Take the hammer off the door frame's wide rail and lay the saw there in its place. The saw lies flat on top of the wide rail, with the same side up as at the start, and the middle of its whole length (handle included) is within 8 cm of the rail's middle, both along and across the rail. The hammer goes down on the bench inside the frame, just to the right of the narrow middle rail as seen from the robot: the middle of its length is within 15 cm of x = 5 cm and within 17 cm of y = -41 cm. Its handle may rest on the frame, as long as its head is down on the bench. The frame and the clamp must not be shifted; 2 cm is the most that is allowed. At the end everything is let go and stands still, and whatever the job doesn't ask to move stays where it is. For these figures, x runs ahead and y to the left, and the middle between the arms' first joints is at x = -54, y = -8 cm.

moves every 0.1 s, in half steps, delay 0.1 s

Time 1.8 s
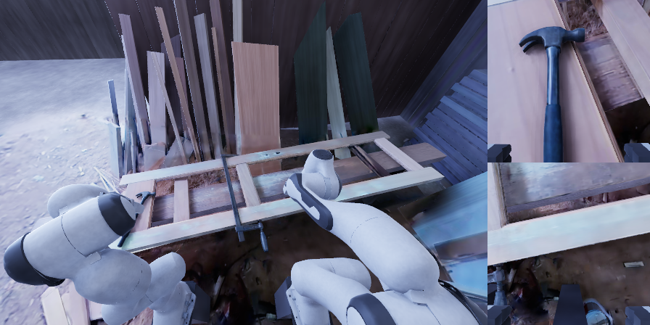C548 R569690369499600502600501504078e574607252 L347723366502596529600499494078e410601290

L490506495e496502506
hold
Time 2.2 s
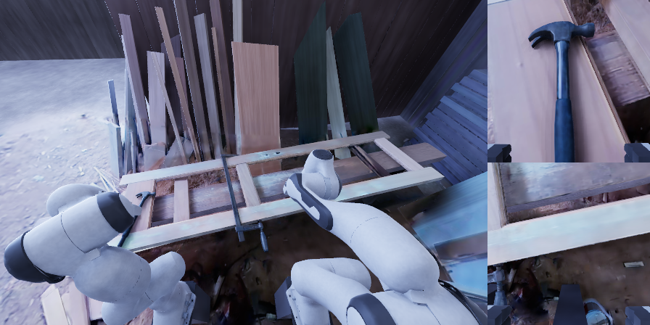C548 R569690369499600502600501504078e574607252 L346724365502596529600500495078e409601290

hold
L498520506500500500495
L493538512500500500495
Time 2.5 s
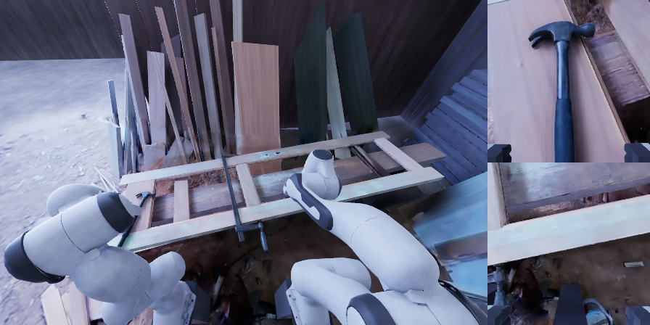C548 R569690369499600502600501504078e574607252 L346725365502596530600500494074e408602292

L491554517500500500493
L495554520
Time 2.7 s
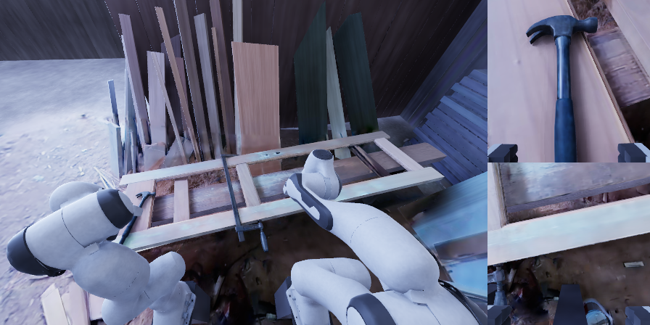C548 R569690369499600502600501504078e574607252 L345731366502596529600499494071e405603296

L497550520500498502490
L499550518
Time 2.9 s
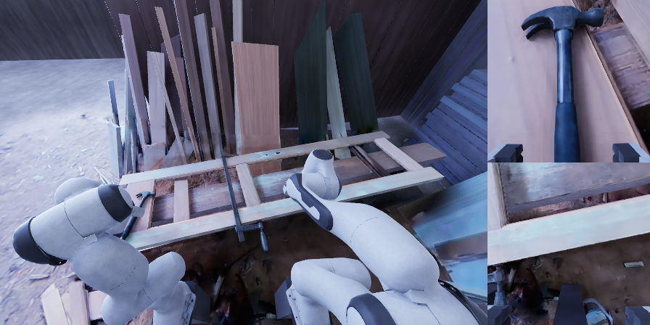C548 R569690369499600502600501504078e574607252 L345736368502596529600499495063e401606301

L499546516500500500493
L499542514
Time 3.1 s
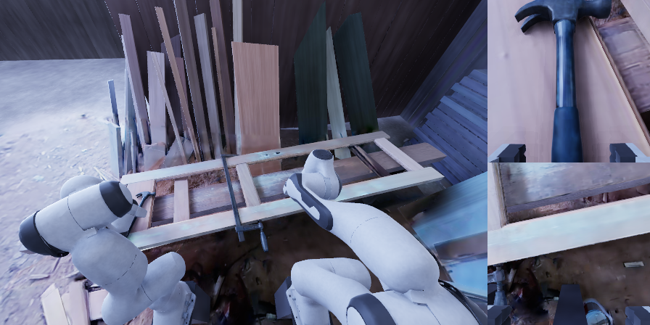C548 R569690369499600502600501504078e574607252 L345741370502596529600499495058e398608306

L496520508502500500460
L498506504500500502460
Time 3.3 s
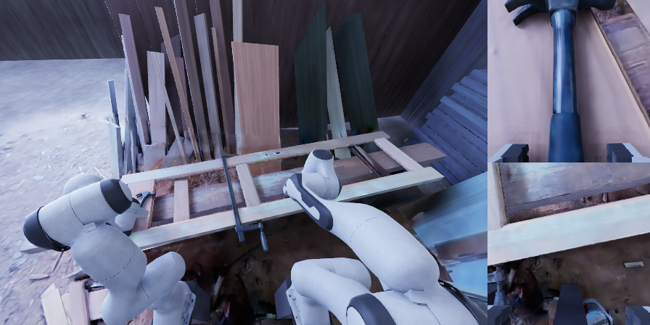C548 R569690369499600502600501504078e574607252 L345744371502596529600499495040e397609308

L500496500500500502461
L500498498500500500477
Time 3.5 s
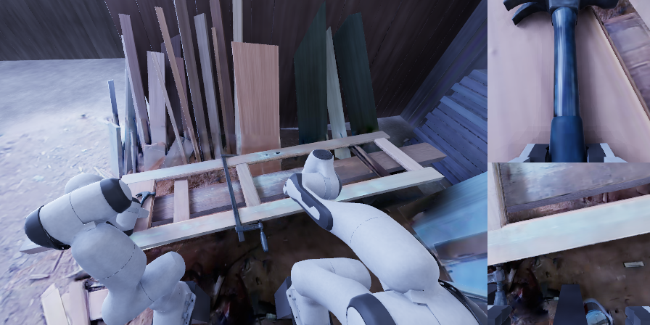C548 R569690369499600502600501504078e574607252 L345744371502596529600500495024e396610309

L500496500500500500477
L500496500500500500477
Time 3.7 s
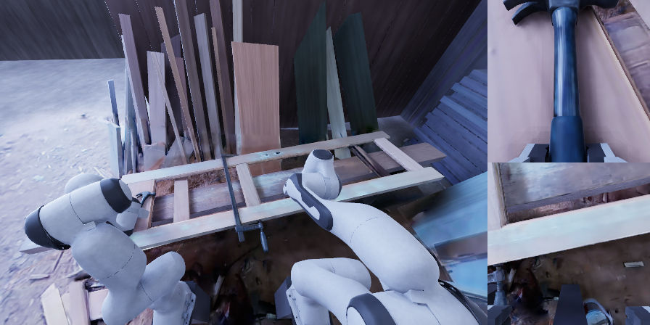C548 R569690369499600502600501504078e574607252 L345744371502596529600500495024e396609308

L502474500
L506450500
L510432501
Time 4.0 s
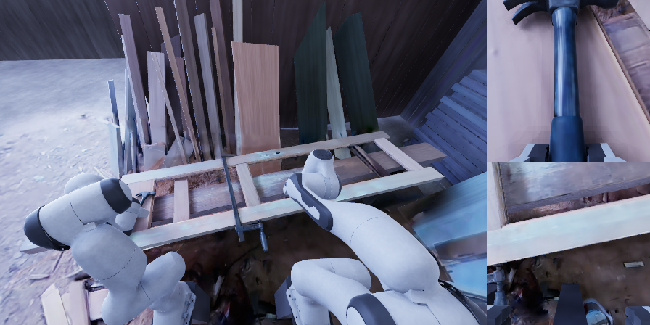C548 R569690369499600502600501504078e574607252 L345740371502596529600500495024e399608305

L510432501
L508438500
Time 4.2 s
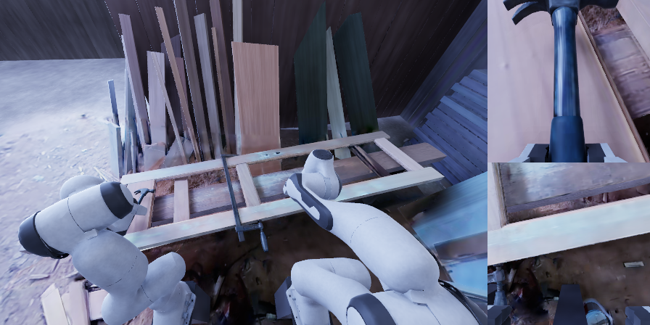C548 R569690369499600502600501504078e574607252 L346733371502596529600500495024e403605300

L508436502
L506460500
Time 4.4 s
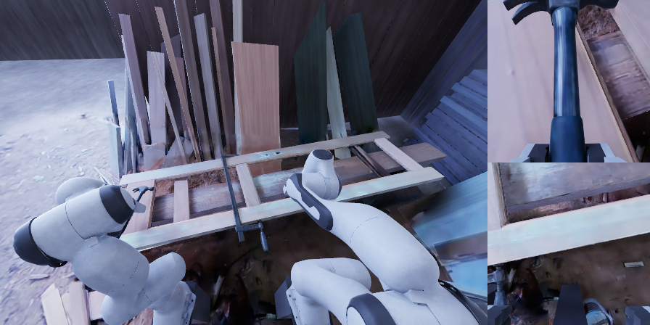C548 R569690369499600502600501504078e574607252 L347727371502596529600500495024e406603296

L504486498
L500506500
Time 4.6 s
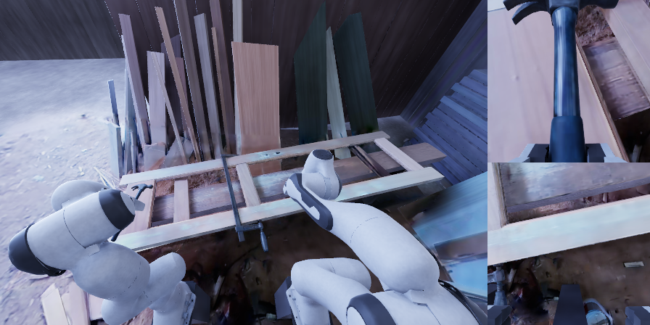C548 R569690369499600502600501504078e574607252 L348725371502596529600499495024e408602294

L498502504
L498496506
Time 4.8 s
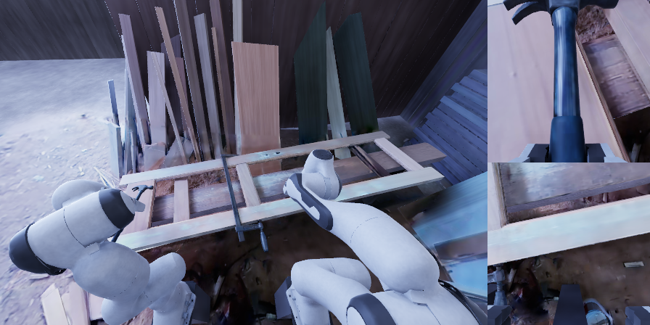C548 R569690369499600502600501504078e574607252 L348726371502596529600499495024e407602294

L498496504
hold
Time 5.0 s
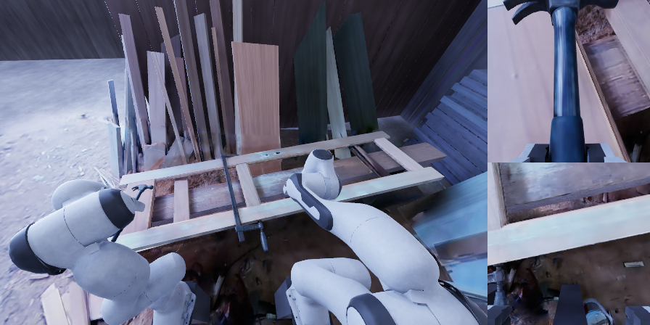C548 R569690369499600502600501504078e574607252 L347725371502596529600500495024e407602294

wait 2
L503498508e500500502
L510496527e500502508
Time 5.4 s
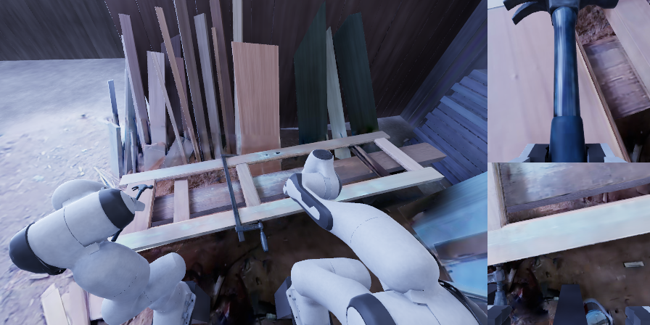C548 R569690369499600502600501504078e574607252 L348725371502596529600500495024e408602294

L525494556500504496490e497504520
L541492583498506494490e494508532
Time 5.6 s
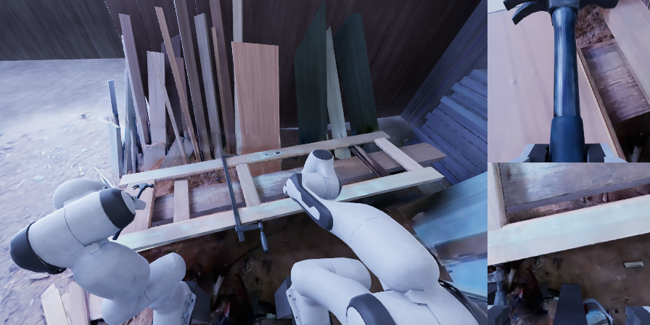C548 R569690369499600502600501504078e574607252 L350724376503596529600499493024e407603296

L556490606497506492490e493512542
L573488621497508492490e499514550
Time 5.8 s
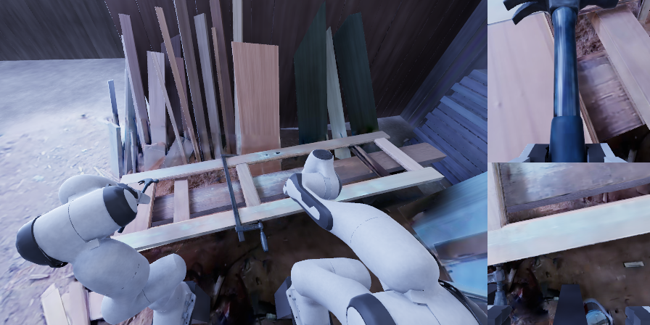C548 R569690369499600502600501504078e574607252 L356723386506596529600496491024e407604300

L596488634495510492490e502518558
L618488640493510492490e508522565
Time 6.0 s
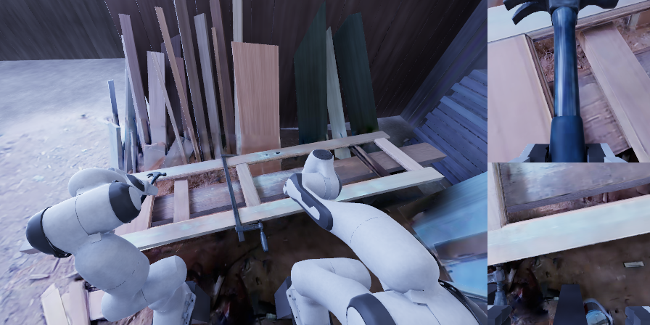C548 R569690369499600502600501504078e574607252 L366722400511596527599493487024e408605305

L641488641491510491490e516526567
L664488638491510491490e526530570
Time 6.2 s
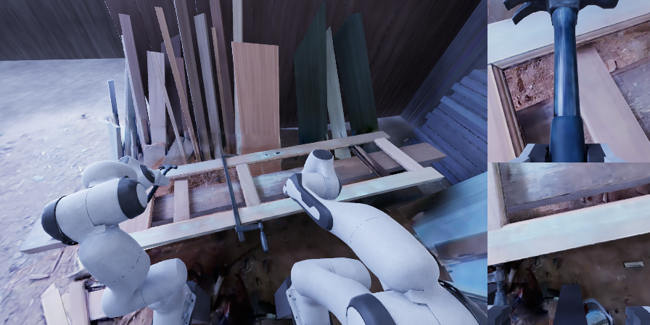C548 R569690369499600502600501504078e574607252 L381720415515596524598489483024e410608312

L688488630488510495490e538534572
L709490615486510497490e550538571
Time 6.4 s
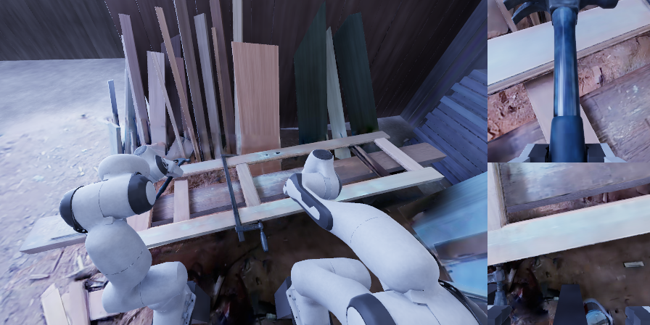C548 R569690369499600502600501504078e574607252 L401719429518596520597486479024e413611319

L726490596486508499490e560542568
L736494577486508501490e568546562
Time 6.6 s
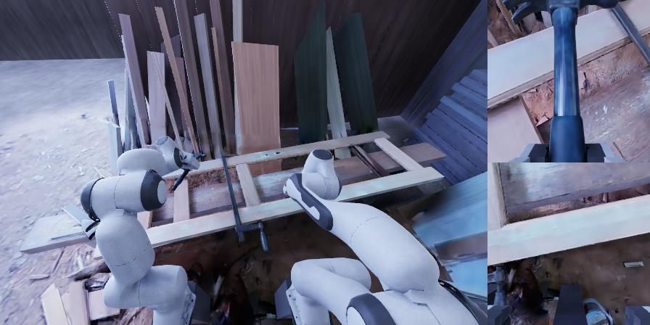C548 R569690369499600502600501504078e574607252 L425718439520597515596484476024e420615326

L743496553488506505490e577550555
L747498529488504505490e583552545
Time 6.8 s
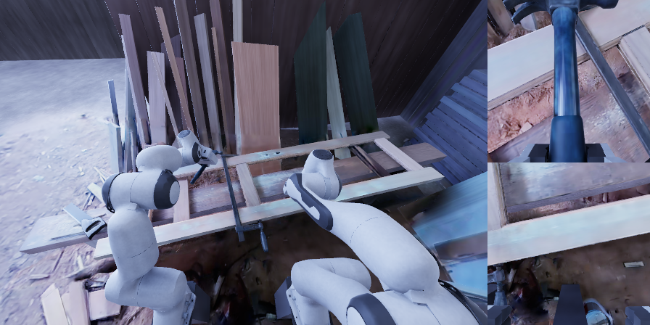C548 R569690369499600502600501504078e574607252 L452717444519598510595484474024e428620331

L744498505490504507490e588552534
L735500485491504509490e589554526
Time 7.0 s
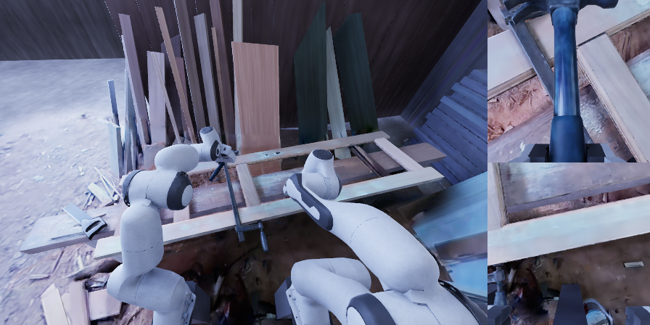C548 R569690369499600502600501504078e574607252 L479717445518598506595484472024e437625334

L720500470493502512490e587554515
L705502453495500512490e586552507
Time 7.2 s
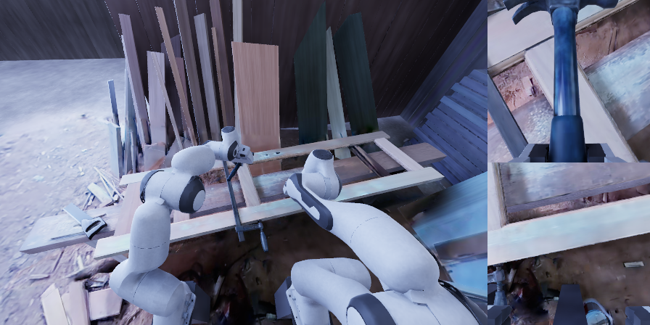C548 R569690369499600502600501504078e574607252 L503717441514599503595487471024e446630336

L686502443497498510490e580550499
L664504438499498510490e573546493
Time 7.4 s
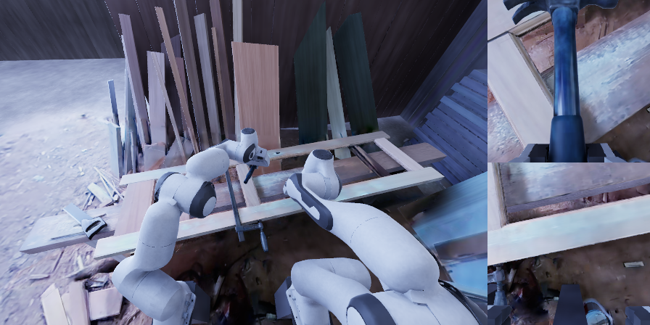C548 R569690369499600502600501504078e574607252 L524717434511599502595490472024e455635335

L638504436500498508490e563542490
L612502443501498508490e553536487
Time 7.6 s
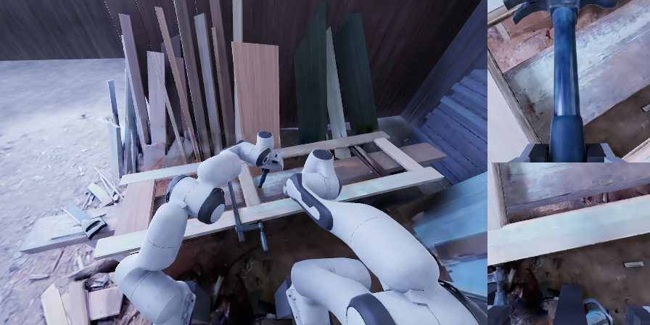C548 R569690369499600502600501504078e574607252 L539717427508600502596493472024e462639334

L587502453502498506490e541530489
L560502466e529524492
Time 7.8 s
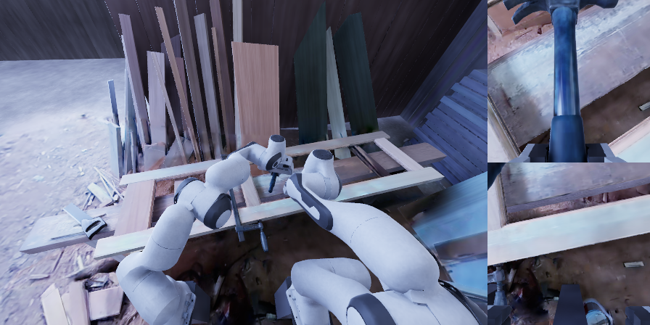C548 R569690369499600502600501504078e574607252 L549717421506600503596495472024e466642332

L531504482e516514497
L506502496e504504500
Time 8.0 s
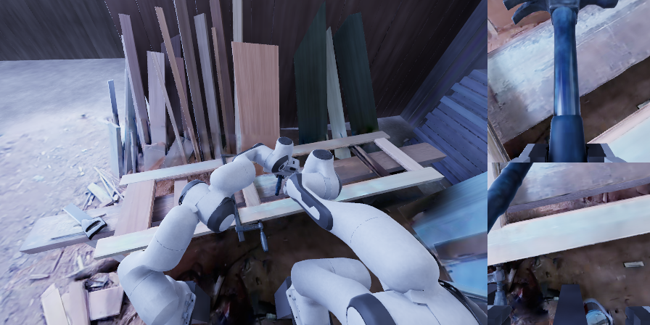C548 R569690369499600502600501504078e574607252 L554718418506600503596495472024e469644332

L496500504
L496500502
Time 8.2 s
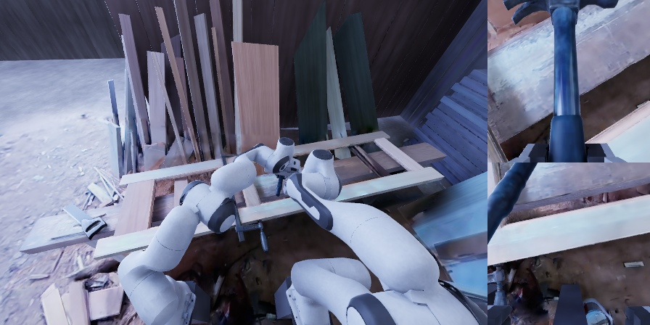C548 R569690369499600502600501504078e574607252 L553718419506600503596495472024e469644332

L498502500
hold
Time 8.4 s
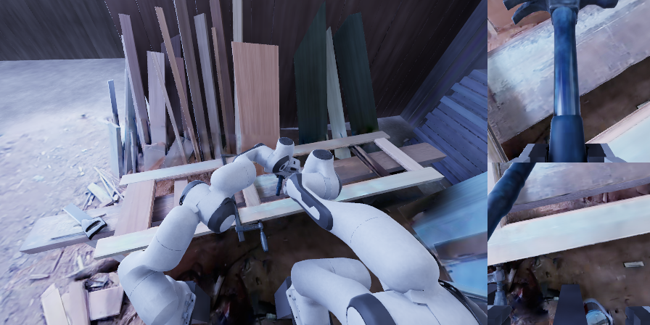C548 R569690369499600502600501504078e574607252 L553718419505600503596496472024e469644332

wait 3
L500526502
L500552502
L502572502
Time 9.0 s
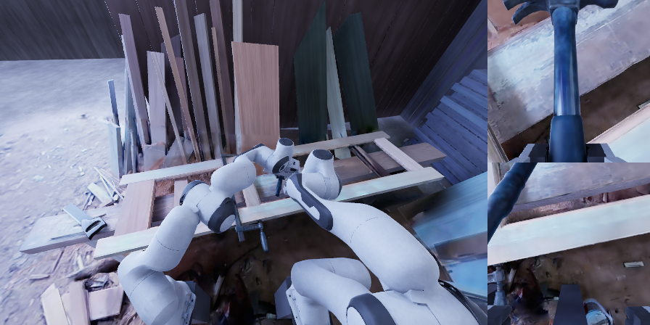C548 R569690369499600502600501504078e574607252 L553722419505600502596496472024e469646332

L502572502
L502564502
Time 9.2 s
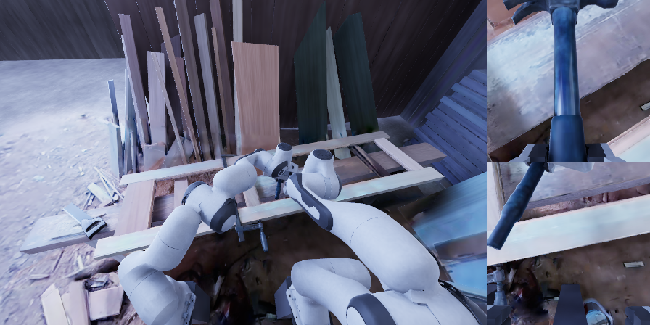C548 R569690369499600502600501504078e574607252 L553730419505600502596496472024e470649333

L502564504
L502542504
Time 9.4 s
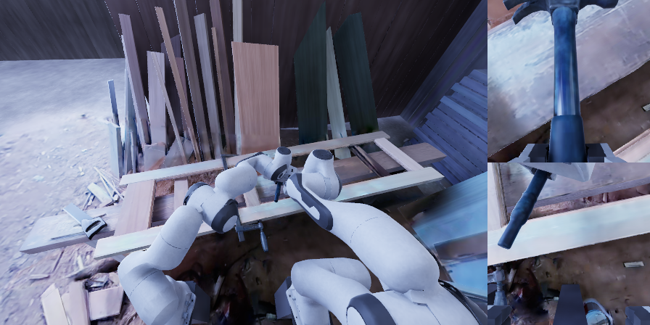C548 R569690369499600502600501504078e574607252 L553737419505600502596496472024e471652334

L502534504
L500528504
